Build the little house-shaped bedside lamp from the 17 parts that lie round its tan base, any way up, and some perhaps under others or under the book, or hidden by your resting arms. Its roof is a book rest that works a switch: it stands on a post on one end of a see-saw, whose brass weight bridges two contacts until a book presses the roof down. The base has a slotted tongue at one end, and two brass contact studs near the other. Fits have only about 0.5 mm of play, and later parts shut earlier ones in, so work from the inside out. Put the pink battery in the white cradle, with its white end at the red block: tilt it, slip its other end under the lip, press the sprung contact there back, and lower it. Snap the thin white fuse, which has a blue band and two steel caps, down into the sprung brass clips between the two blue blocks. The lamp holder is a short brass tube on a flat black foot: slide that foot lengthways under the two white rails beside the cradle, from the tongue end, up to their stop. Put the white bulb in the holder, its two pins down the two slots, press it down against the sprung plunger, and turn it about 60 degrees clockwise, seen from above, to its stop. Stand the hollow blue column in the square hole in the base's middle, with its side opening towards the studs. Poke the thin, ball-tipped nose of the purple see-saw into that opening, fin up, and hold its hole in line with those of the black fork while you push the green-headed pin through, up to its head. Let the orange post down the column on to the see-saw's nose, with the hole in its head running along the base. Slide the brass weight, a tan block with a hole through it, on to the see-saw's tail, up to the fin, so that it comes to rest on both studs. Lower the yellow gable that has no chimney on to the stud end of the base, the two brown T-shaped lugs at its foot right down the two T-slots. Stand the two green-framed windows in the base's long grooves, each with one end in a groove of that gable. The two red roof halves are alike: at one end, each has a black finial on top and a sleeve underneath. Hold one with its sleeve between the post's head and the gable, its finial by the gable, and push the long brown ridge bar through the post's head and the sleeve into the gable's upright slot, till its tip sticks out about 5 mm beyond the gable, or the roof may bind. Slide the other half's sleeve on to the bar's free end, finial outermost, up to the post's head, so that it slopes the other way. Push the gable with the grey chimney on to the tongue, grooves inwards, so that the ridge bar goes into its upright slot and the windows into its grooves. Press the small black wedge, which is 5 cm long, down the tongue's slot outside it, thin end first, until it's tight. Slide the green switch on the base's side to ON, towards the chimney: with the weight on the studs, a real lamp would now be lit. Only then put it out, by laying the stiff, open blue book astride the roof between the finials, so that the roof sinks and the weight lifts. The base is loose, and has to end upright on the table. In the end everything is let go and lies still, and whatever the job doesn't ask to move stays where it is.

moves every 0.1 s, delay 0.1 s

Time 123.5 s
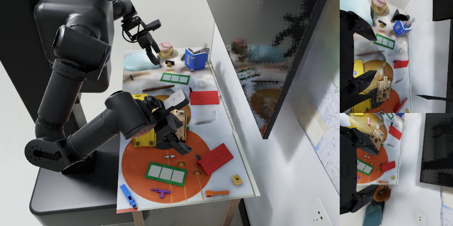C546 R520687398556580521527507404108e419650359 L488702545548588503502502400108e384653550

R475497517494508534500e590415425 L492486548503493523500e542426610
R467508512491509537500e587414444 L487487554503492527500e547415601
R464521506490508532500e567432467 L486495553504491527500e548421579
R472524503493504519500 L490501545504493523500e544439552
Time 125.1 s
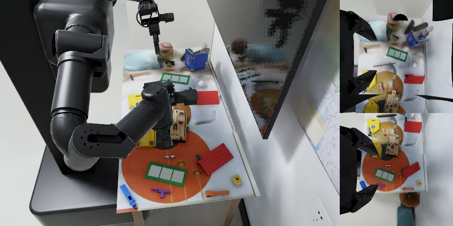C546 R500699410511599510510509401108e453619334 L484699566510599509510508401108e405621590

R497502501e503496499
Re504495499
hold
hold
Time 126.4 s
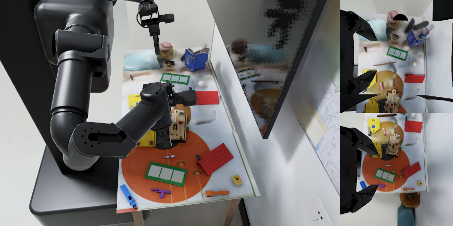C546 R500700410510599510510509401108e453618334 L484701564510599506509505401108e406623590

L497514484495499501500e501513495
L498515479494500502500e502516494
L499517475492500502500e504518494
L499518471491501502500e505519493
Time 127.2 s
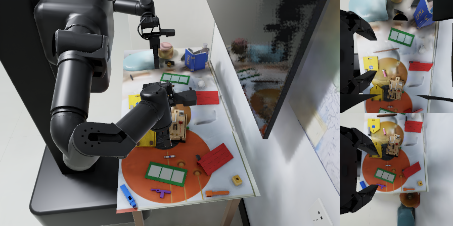C546 R500700410510599510510509401108e453618334 L483714543505599486507486401108e409636584

L502516446489506502500e518525487
L502514443489508502500e521524486
L502511440489510502500e525523486
L501509438490511501500e528522485
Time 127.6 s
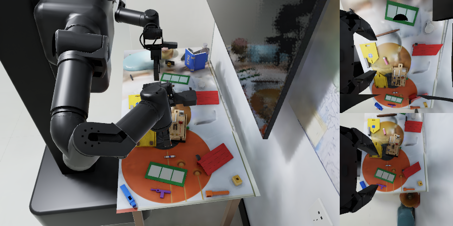C546 R500700410510599510510509401108e453618334 L484721518500595469497469405108e418646578

L499507437491512501500e530520484
L496505437492514501500e533518483
L495503440494515500500e536515482
L492502443495517500500e538512482
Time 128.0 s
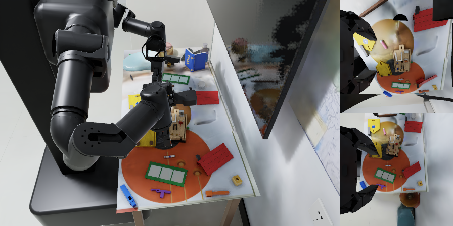C546 R500700410510599510510509401108e453618334 L483723496493591460482460410108e429653573

L490503448496518500500e540509482
L487504455498519499500e541505482
L485505462500519498500e540501483
L484507470502520498500e541498483
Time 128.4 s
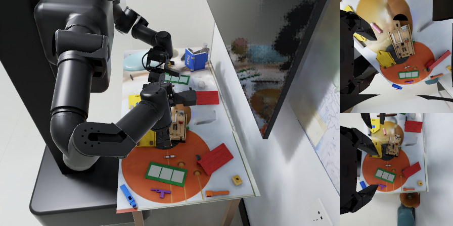C546 R500700410510599510510509401108e453618334 L479724475484590459461456419108e445656566

L485509478504520498500e541494482
L486512488505520497500e540491483
L488514497507519497500e537488485
L491516506509518496500e536485485
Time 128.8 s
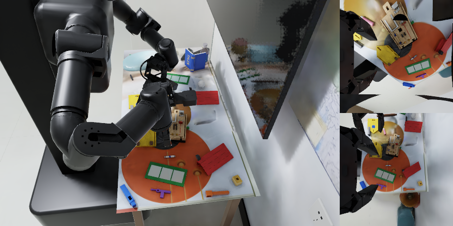C546 R500700410510599510510509401108e453618334 L472729467476593471436462433108e462653559

L495517514510518496500e534483486
L499518522511517496500e532482487
L504518527512515495500e529480488
L507516532512514495500e526480490
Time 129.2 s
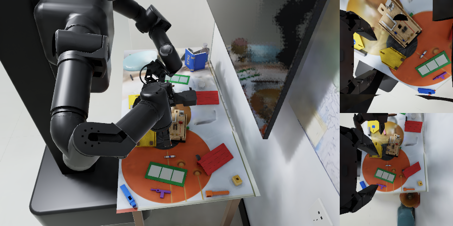C546 R500700410510599510510509401108e453618334 L471736474477597490420476445108e474646553

L511514534512513495500e523479491
L514512537512511495500e521480491
L516510537511510495500e518480492
L517508536511509495500e516482493
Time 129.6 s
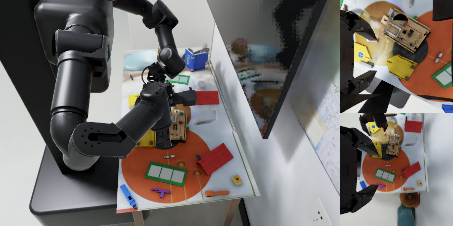C546 R500700410510599510510509401108e453618334 L474741486482598507412487455108e482640550

L517505532510507496500e514484493
L516504529509506496500e511486495
L514502525507504497500e508488496
L510501518505503498500e506491498
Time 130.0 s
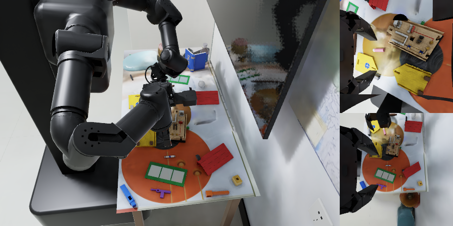C546 R500700410510599510510509401108e453618334 L480743498489597520408497462108e487634548

L508500511503502498500e504495498
L504500505e502498499
L502500502
hold
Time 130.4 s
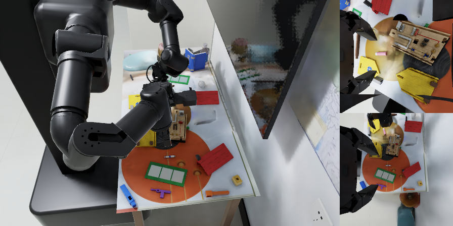C546 R500700410510599510510509401108e453618334 L482743502491597524407500464108e488632548

hold
hold
L501500501500500500460
L501500500500500500460
L501500500500500500460
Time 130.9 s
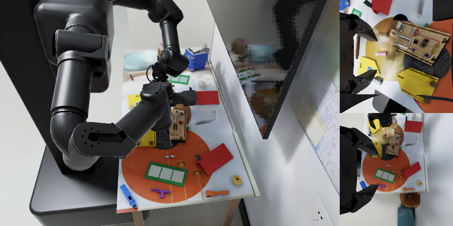C546 R500700410510599510510509401108e453618334 L482743502491597524407500464096e488632548

L501499500500500500460
L501499500500500500472
L500500500500500500482
L500500500500500500492
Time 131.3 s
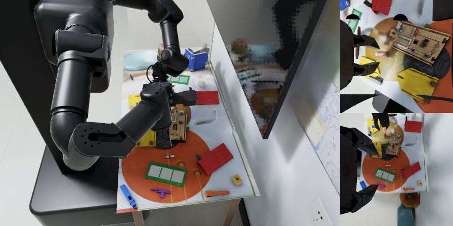C546 R500700410510599510510509401108e453618334 L482743502491597524407500464050e488632548

hold
hold
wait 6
L502506505
L504512510501499500500
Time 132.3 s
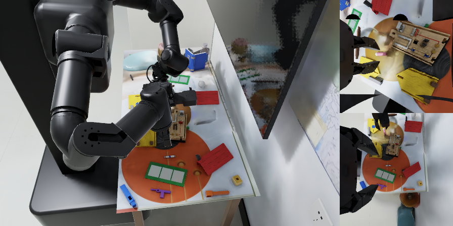C546 R500700410510599510510509401108e453618334 L483743502491597524407500464045e488632548

L501509509
L498510506
L498513504e502499497
L497513505e502499496
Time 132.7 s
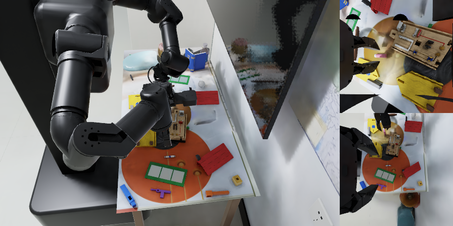C546 R500700410510599510510509401108e453618334 L483747505491597524407500463045e488633548

L500510505
L500508504
L498507502
L498507502
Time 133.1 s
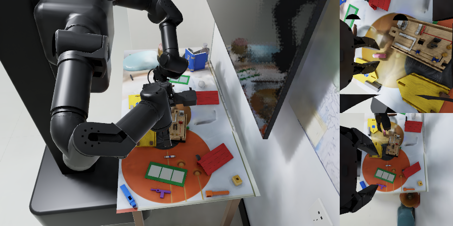C546 R500700410510599510510509401108e453618334 L483751506491597524407501463045e488633547

L499506502
L498506502
L498506501
L498504501
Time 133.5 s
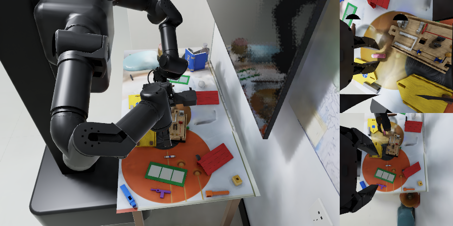C546 R500700410510599510510509401108e453618334 L483753507491597524407501463045e488634547

L499502500
L499501500500500500460
L499501500500500500460
L499501500500500500465
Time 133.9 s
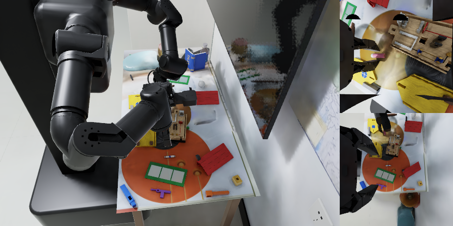C546 R500700410510599510510509401108e453619334 L483754507491597524407500463026e487634547

L499501501500500500484
L499501501500500500483
L499501501500500500483
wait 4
R497501515504495501500 L499497501
R494503530509490501500 L499494501
R495503528508492501500 L500493500
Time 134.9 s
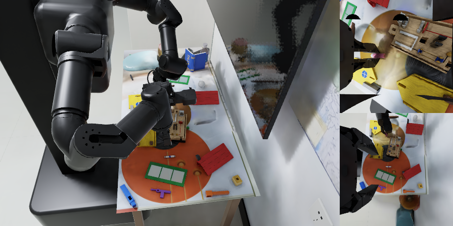C546 R499700414509598515515513402108e453621335 L482753507491597524407500463018e487634547

R496507525507492501500 L503489499
R495512530509489500500 L502484499
R495511527508491500500 L503485499
R494512527507491501500 L503484499
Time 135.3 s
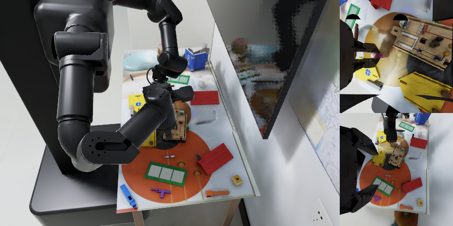C546 R496703426506596527529525407108e454630339 L482749507490597524407500463018e488632549

R493514531509490501500 L503481499
R494513529508491501500 L503483499e506485502
R494513527507491501500 L506487497500494501490e506487501
R494515531509490500500 L508489496500489502490
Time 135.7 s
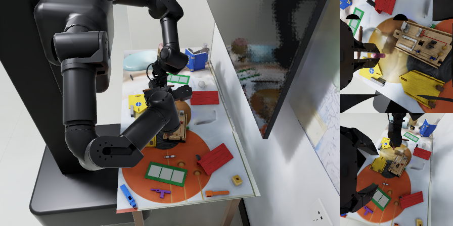C546 R493709438499592540542536417108e455639346 L481742506488596524408499460018e489628550

R494514528508491500500 L510492496500489501490
R493514527508491501500 L511494495500488500490
R493516530509490501500 L510495495500486501490
R494515528507491501500 L510496496500487501490
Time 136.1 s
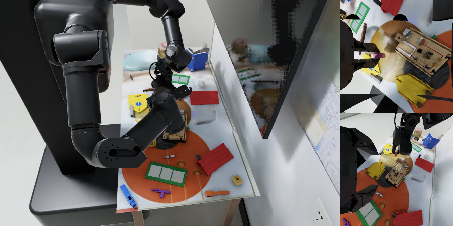C546 R491715449494587549552545427108e456646352 L483740505482596522416497446018e489627551

R493515528507491501500 L510496496500488501490
R493517530508490500500 L509496495499487501490
R493517528508490501500 L510497495500487501490
R493519527507491501500 L509497496500487501490
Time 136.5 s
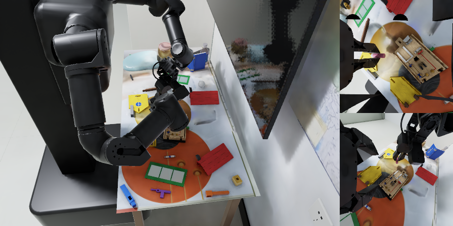C546 R488721460486581557561553441108e458652359 L486739503476596517427494432018e489626552

R494523526507491500500 L509497494500487501490
R492523527507491501500 L509498495500487501490
R495514514503495501500 L510498494500485501490
R498504505 L509497494499482502490
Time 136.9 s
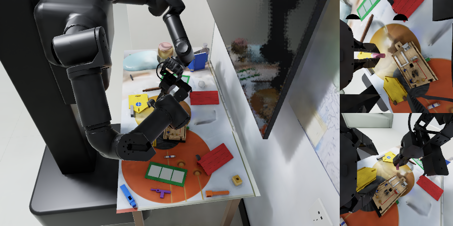C546 R486730470478575563567559454108e461655365 L488738500471595512442493419018e488626553

L510498493499481503490
L510498493500481503490
L510498493500481502490
L510498494500481502490
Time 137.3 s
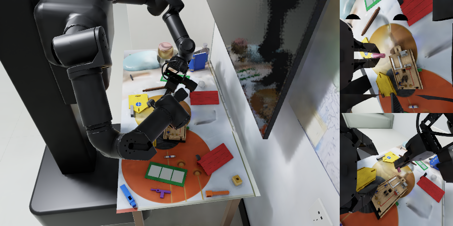C546 R486730471477575563567559455108e462655366 L492737497465594503467490406018e487627556

L510498493499481503490
L510498492499481503490
L510499493500481503490
L509499492500481503490
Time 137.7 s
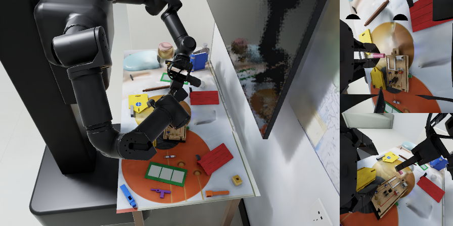C546 R486730471477575563567559455108e462655366 L495737494462592492495489401018e484628559

L509499492500481502490
L508498492499482502490
L507497491499482503490
L508498491499481503490
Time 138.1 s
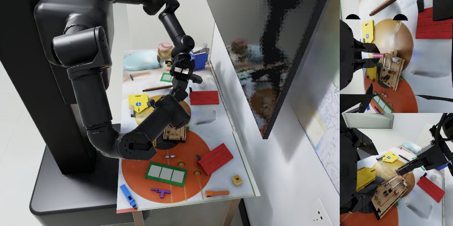C546 R486730471477575563567559455108e462655366 L499737492463591481523489403018e481629562

L508498491499481503490e485512509
L508498491499482503490e483515509
L508498489498481503490
L508498489498481503490
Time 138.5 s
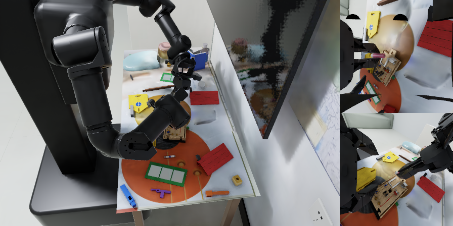C546 R486730471477575563567559455108e462655366 L503737489465589471549491413018e476633566

L508498490499481502490
L508498490499482502490e483515505
L508497489498482503490e481519503
L508498489498480503490
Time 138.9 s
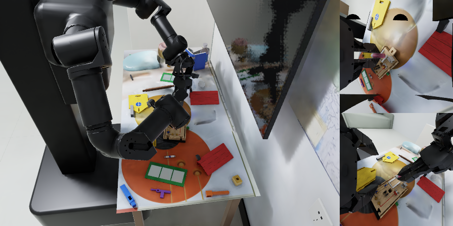C546 R486730471477575563567559455108e462655366 L507737486473588460574493433018e470637568

L508498490499481503490
L508499490499482503490
L509499490498482502490e483519497
L508499489498481502490e481522495
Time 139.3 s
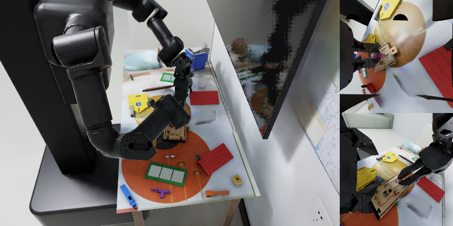C546 R486730471477575563567559455108e462655366 L510737483481587454588495453018e466642568

L507500488498481503490
L507499488498484503490
L506498492499489502490
L504500493499492501490
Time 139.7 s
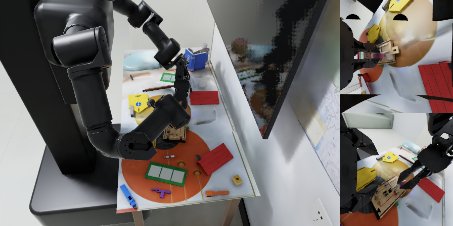C546 R486730471477575563567559455108e462655366 L513738481489586450597498476018e461648566

L505501493498492501490e487516490
L504502493498492501490e485519488
L503503493499491502490
L503502495499493501490
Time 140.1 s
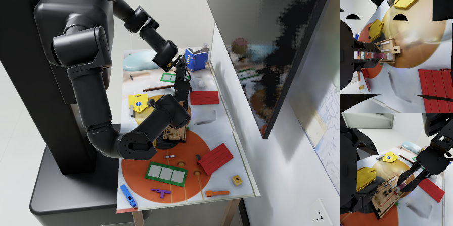C546 R486730471477575563567559455108e462655366 L515739479494585448599500488018e456654563

L503499495499497500490
L501499498e495506495
L501498497e495506496
L500499496
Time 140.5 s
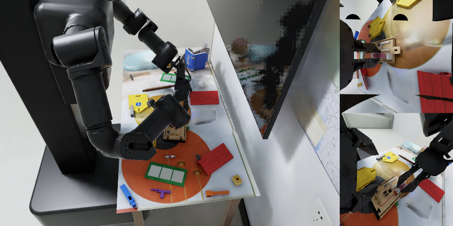C546 R486730471477575563567559455108e462655366 L515740479496586448600500492018e455656561

L501498497
L501498498
L501498498
L501498498
L502498498
L501498498
L502498498
L502498498
L502498498
L502501498
L503503497499501499490
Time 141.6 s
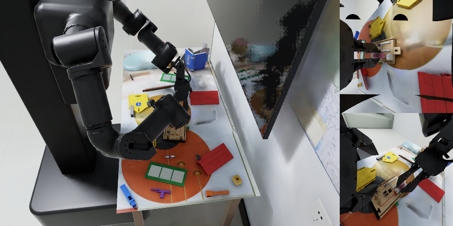C546 R486730471477575563567559455108e462655366 L515740478496585448600500492018e454656560

L503505497
L502506498e489512489
L502506497499501500490e486514487
L500506496
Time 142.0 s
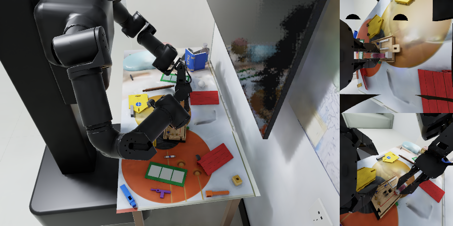C546 R486730471477575563567559455108e462655366 L516742477496585447600499490018e453659558

L502504500
L501502501
L501501501e489508493
L501502502e488509492
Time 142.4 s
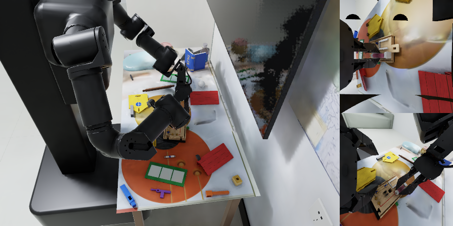C546 R486730471477575563567559455108e462655366 L516743478495585448599499490018e451661556

L500502501
L501501503
L502500503
L502500504
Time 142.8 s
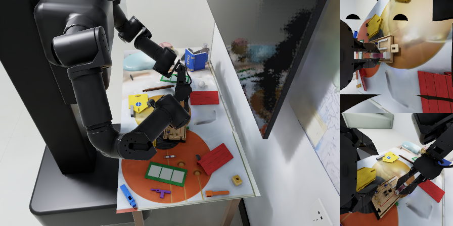C546 R486730471477575563567559455108e462655366 L516744478495585447600500490018e448663554

L502500505e493504497
L502501506e493504496
L502501504501499499490
L502500504
